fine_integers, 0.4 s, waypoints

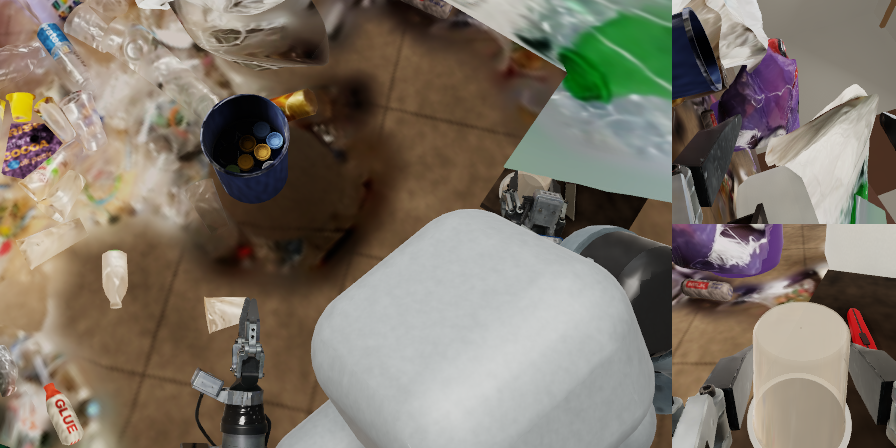R 206 -458 224, 59 -70 -39, -76 -64 0, 56. L 320 27 277, 72 -65 24, -31 0 95, 88. Camera 23 107 1484, 24 -20 -95, -64 -77 0
20572,-45808,22396,20792,-9707,13756,5622,31964,2699,27740,13195,4264,8869,8767

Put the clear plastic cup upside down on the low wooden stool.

20604,-46313,22190,20667,-9640,13785,5342,31969,2700,27759,13181,4259,8876,8828
